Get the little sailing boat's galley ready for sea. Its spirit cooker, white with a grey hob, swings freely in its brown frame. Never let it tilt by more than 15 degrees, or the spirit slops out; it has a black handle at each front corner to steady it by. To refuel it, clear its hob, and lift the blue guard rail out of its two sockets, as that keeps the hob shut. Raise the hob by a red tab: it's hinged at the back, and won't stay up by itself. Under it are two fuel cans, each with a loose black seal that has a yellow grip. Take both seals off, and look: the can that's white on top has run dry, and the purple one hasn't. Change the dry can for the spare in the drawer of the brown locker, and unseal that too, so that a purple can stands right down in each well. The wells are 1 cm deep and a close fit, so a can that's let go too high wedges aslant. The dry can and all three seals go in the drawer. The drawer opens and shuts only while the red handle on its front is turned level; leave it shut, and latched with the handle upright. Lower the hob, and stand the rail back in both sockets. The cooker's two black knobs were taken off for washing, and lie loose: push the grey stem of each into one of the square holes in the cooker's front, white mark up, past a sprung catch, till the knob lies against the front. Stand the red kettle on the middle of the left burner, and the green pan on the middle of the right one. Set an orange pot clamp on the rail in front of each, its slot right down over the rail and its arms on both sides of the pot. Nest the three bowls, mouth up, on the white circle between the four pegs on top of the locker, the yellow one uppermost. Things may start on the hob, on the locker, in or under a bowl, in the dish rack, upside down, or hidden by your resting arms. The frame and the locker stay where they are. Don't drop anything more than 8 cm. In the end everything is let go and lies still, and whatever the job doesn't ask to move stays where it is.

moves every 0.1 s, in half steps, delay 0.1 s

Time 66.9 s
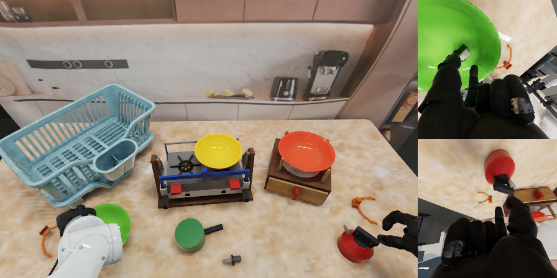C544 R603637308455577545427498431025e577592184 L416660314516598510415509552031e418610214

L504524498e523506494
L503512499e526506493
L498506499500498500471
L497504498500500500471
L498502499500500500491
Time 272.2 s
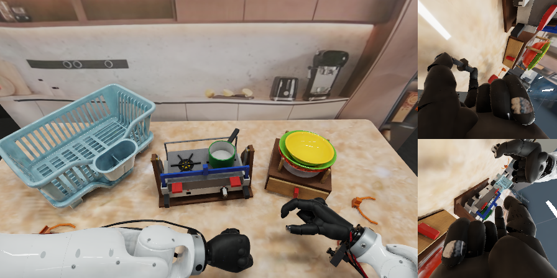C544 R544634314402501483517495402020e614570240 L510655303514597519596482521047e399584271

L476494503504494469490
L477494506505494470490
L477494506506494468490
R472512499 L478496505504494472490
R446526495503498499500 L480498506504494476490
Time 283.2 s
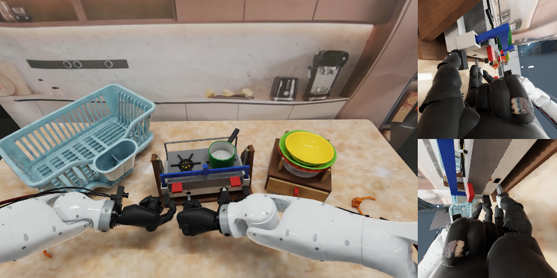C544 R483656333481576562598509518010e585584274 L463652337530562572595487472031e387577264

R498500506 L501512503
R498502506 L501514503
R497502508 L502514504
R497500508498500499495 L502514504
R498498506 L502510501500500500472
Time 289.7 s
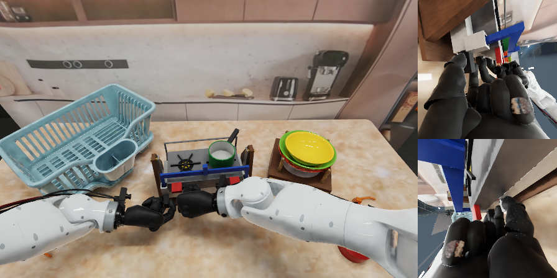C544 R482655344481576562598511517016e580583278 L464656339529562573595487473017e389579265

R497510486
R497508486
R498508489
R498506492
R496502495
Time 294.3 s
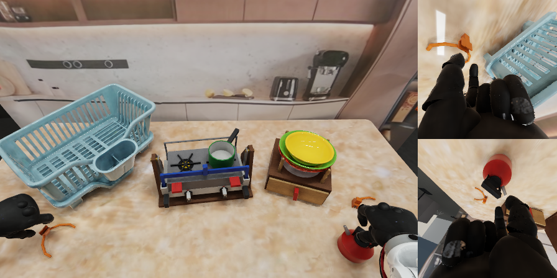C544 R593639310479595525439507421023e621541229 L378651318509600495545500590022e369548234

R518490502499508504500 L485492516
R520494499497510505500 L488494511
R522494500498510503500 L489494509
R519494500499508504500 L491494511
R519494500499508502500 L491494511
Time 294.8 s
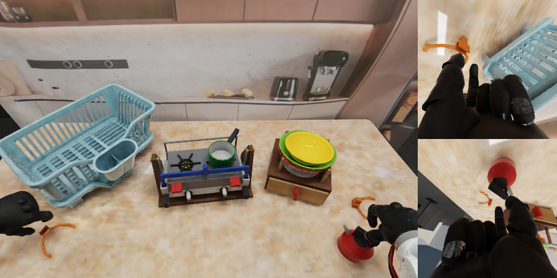C544 R597638310476594525433502426023e621537229 L377651319508600495543501590022e369549235

R519496500499508502500 L492494509
R517496499498508503500 L495496504
R517494499499506502500 L498498503
R511494502
R505498503
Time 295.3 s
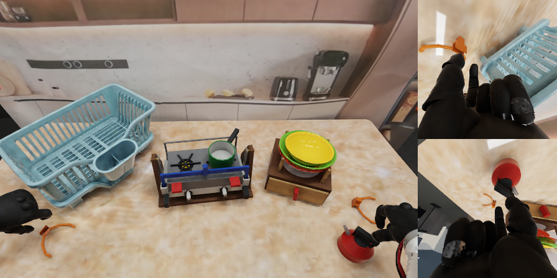C544 R600637309476594524429500430023e620535229 L376650320508600496542500591022e369549235

R503498502
R503498502
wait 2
L496506499494498487507
L491510499490496472507
L486514500488494468507
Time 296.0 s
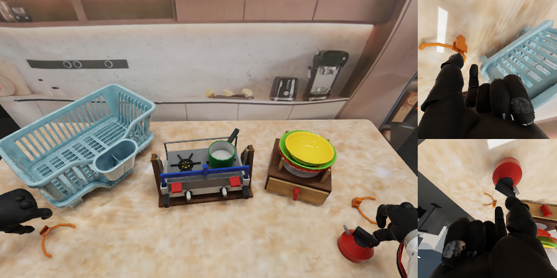C544 R601637309476594525429500430023e621537229 L376651320519598493541498591027e370552237

L481516500488494468505
R499528504500504500500 L486530496490496475505
R498558511500508500500 L490540493492496483500
R493560507 L498544492494496491500
R495546504 L500540493
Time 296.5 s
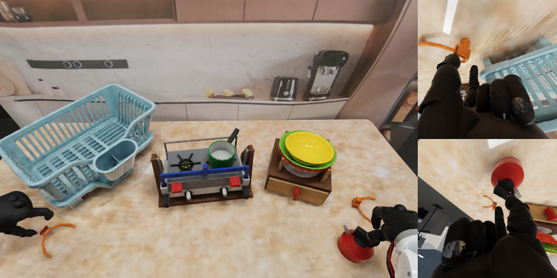C544 R600645311477594526426500432023e621543230 L375658321539591488537497593032e373562245

R500528500 L503526492
R498516496 L502514494
R498508496498500499473 L499506497500502500465
R497504498498500499473 L502504497500502500465
R498504496499500502493 L501504496497500501482
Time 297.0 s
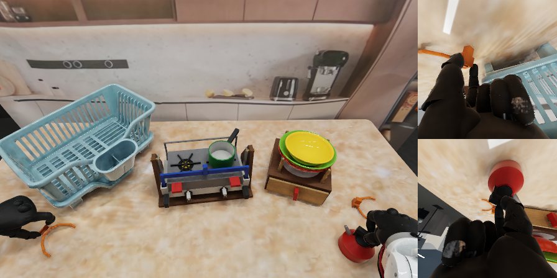C544 R600648311478594526426501432012e620549230 L375661320539591488537497593023e374565246

R498502499499500502493 L501504496497500501482
R498502499500500500493 L502504494497500501482
R499486497 L501490496
R499470497 L502476497
R499440502 L500448500
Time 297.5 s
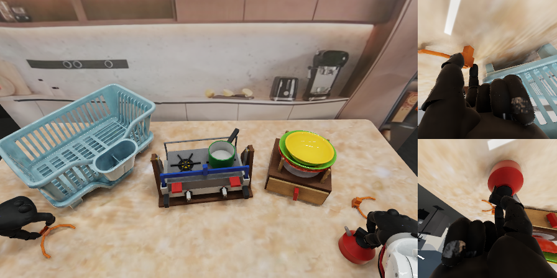C544 R600646310477594525426500433012e621546230 L375660319538591486537499593023e373563245

R498420506 L499426504
R499442509 L501448506
R497478508 L506480506
R496496502 L506498502
R498496503
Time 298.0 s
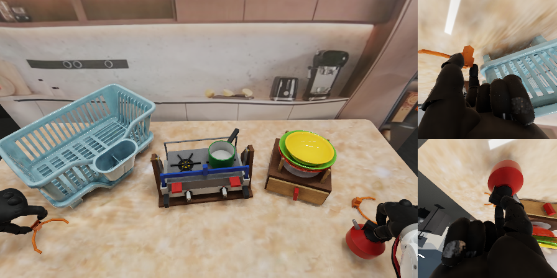C544 R601637311477594525426500433012e621538229 L375650319538591486537498593023e371556241

R498496503
R498496503 L501496503
R498496503
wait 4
R476488511500492500493 L507494493509508501490
R450478522500486500493 L515490484517514504490
R436472528499484502493 L518492476517516504490
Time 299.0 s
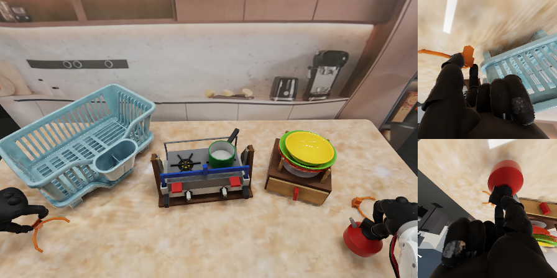C544 R596634313477594524430501429012e621538229 L377649319537592491542492591023e370555240

R435472526501484503493 L522492474515516503490
R436470528502484501493 L523492477517516504490
R436472528501482503493 L521492475517516504490
R436472528501482503493 L524494478515518503490
R436472528502484501493 L528496480514518504490
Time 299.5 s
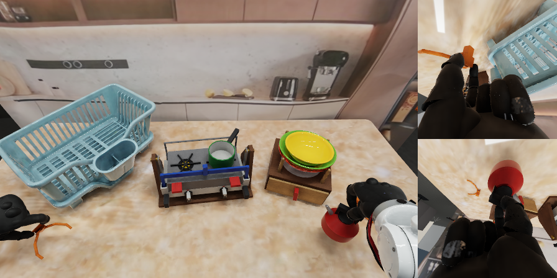C544 R580627320473594519442500418012e621544231 L382646314533594500556481581023e369553237

R435472526501484503493 L530496484516516505490
R435472526501484503493 L534496484517516504490
R435470529501484503493 L540498486515518503490
R435470526501484503493 L540498486515518503490
R436470528502482501493 L544498488515518503490
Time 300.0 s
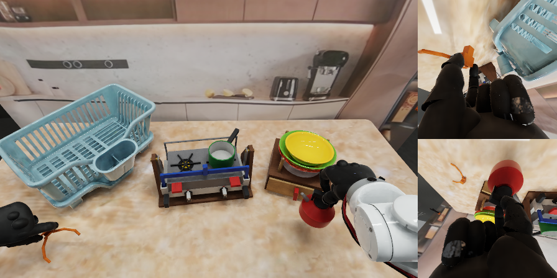C544 R565620327470594515455500411012e619555235 L391645311530595510568472567023e369552236

R435472526501482503493 L547500488515518503490
R436474528499484502493 L549500491515518503490
R439474527499484502493e478556533 L549502491515518503490
R436472528501482503493e475554534 L550502492515518503490
R439472527501484503493 L552502491515518503490
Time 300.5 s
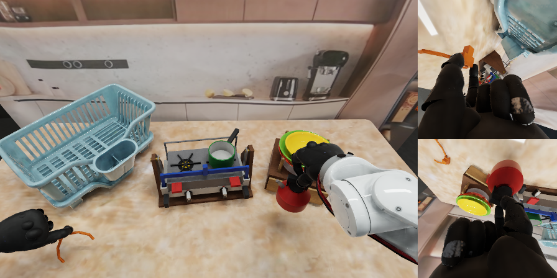C544 R548613333468594509470499405012e615566243 L403644309529594519579466551023e369553237

R439472527500484500493 L550500492515518503490
R436472528500482500493 L550500492515520503490
R438472529501482503493 L550500492515518503490
R438474529501484503493 L551500495515518503490
R438474529500484500493 L551500495515518503490
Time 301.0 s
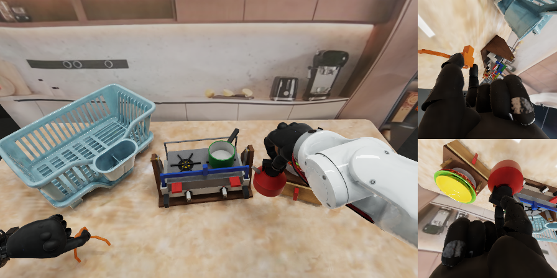C544 R533605340466594505485500401012e607573255 L415645307529592527587463532023e370554238

R437474526500484500493 L550498497516518501490
R439472527500484500493 L551498495518518502490
R436474528500482500493 L551498495517518504490
R436474528500482500493e454514549 L551498495515518503490
R437474526499484502493 L551498495515518503490
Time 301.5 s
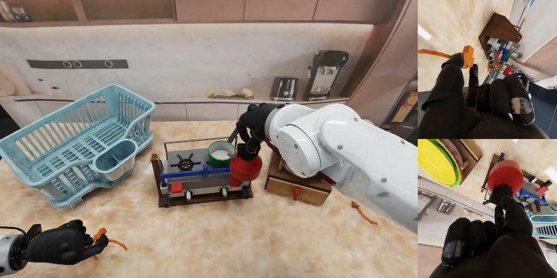C544 R517598346467594499501499400012e597576268 L428644306531588535592463512023e370556240

R438472529499484502493 L551498495515518503490
R441472528500484500493 L550496497516518501490
R436480528500482500493 L553496496518520502490
R434486528499482502493 L554498495519520503490
R442488526497486501493 L550496497516518501490
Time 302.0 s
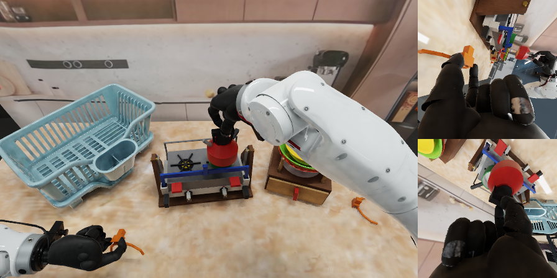C544 R501592353466594494517500401012e586576278 L440644305535584543594466490023e372559243

R446506527498488499493 L550496497515518503490
R441522531500486500493 L553496496517520504490
R449528524498488499493 L548496496516516501490
R454534522498490499493 L547496497516516501490
R456540524500490500493 L547498495515516503490
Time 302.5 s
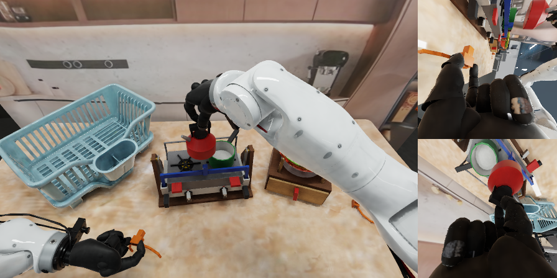C544 R488595360467594490527500404012e576576285 L452644303539579548592472471023e373562247

R461542520498492499493 L543496497513514502490
R470534514498494499493 L531496496509512501490
R477528506498492499493 L528496497509510501490
R482524502500490500493 L528498497509510501490
R484522499499490502493 L526498498507510500490
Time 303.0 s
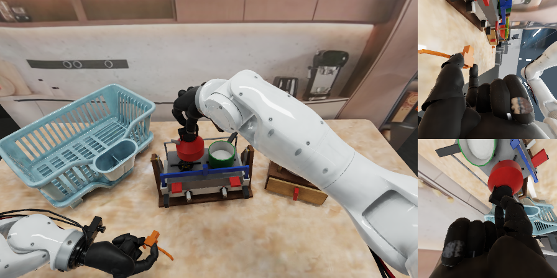C544 R481603364468594488535500406012e570577287 L460644302543575551588477459023e375565249

R485520497497492501493 L520498499506508499490
R488520497498492499493 L516500498504506501490
R486518496500492500493 L516500498506506502490
R488518497497494501493 L516498498506506502490
R488518497497494501493 L517498499504506501490
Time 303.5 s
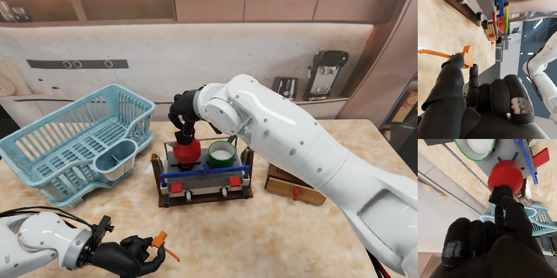C544 R479606364469594486541499409012e568578287 L464644302545573552586480453023e376566251

R489514498 L513500499
R493510496 L507500500
R493506496
R495504497
R495504497
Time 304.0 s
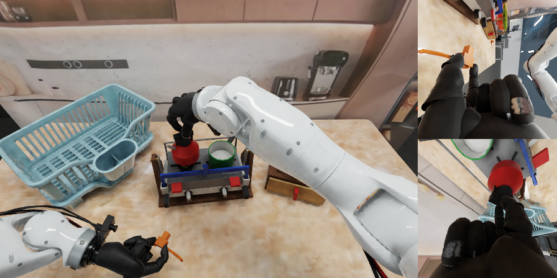C544 R478608364469594485542499409012e568578287 L466644302546572552585481451023e376566252

R495504497
R497504498
hold
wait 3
R499514497503498499493
R498526496
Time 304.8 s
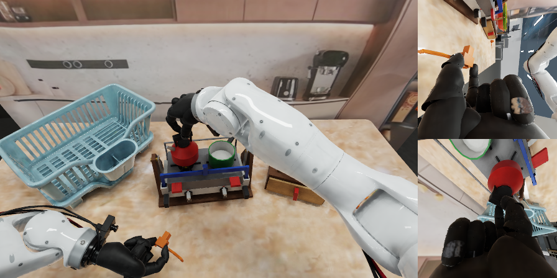C544 R477609364469594485543500410012e567578287 L466644302546572552585481451023e376567252

R499524494501498498493
R501518498
R504516501
R504520501
R504516501
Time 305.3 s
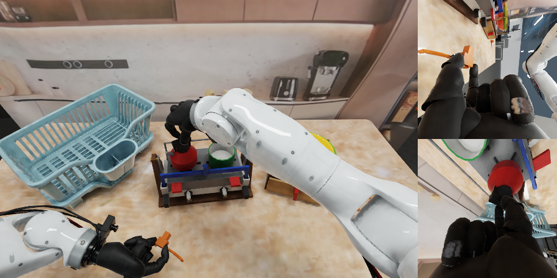C544 R476614363469594486544501410012e567580286 L466644302546572552585481451023e376567252

R504514501
R503514502
R503514502
R504510501498500499522
R502504501500500500522
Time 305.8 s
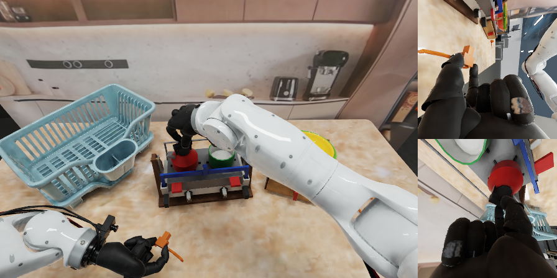C544 R477617363470594486544500410012e567581285 L466644302546572552585481451023e376567252

R502502501500500500511
hold
hold
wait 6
R506462502
R512426503
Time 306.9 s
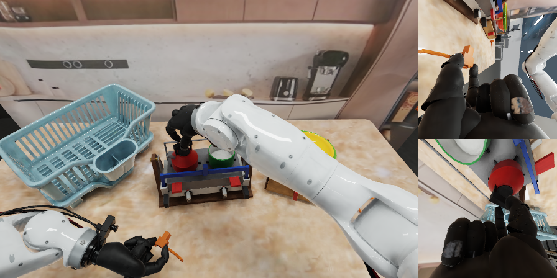C544 R478616362471594484544498410023e568581285 L466644302546572552585481451023e376567252

R504430486497492505500
R496464459491486511500
R494500443486482510500
R492516440483482511500
R491520444486484510500
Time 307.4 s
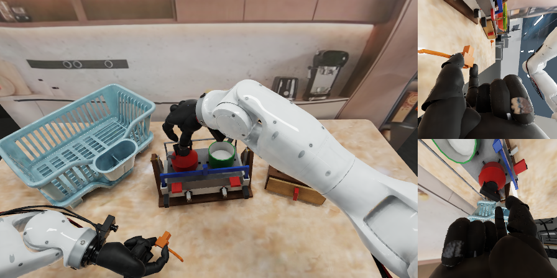C544 R476609352466589471555493417023e571580284 L466644302546572552585481451023e376567252

R491522444486484510500
R489524440485482512500
R490522446486484510500
R492524447486486507500
R490526443485484509500
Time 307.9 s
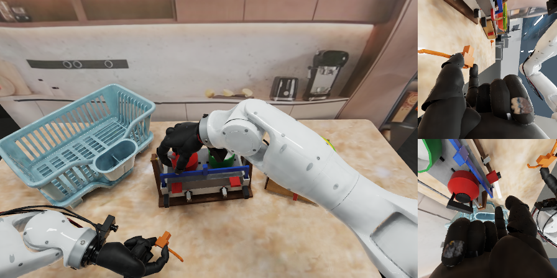C544 R474615337465581454568488428023e574585280 L466644302546572552585481451023e376567252

R490526446486484510500
R490532446486484510500e497526479
R492536442483482511500e494526480
R489530447483484511500
R489528452486486510500
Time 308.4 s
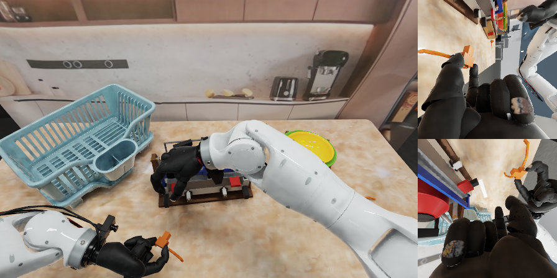C544 R471623322467571438580486441023e573590276 L466644302546572552585481451023e376567252

R489530452487486508500
R491528456488488507500
R492520468491490506500
R494520480493494503500
R496520488
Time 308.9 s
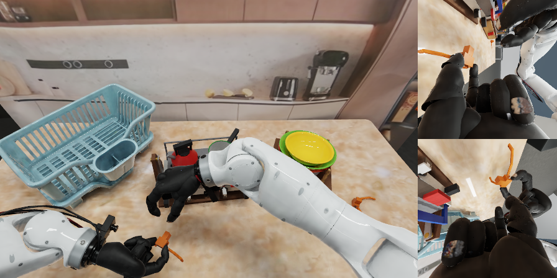C544 R469629313470563428586486451023e572593273 L466644302546572552585481451023e376567252

R498518489
R498516492
R498514492499498502500
R497512493
R497512493
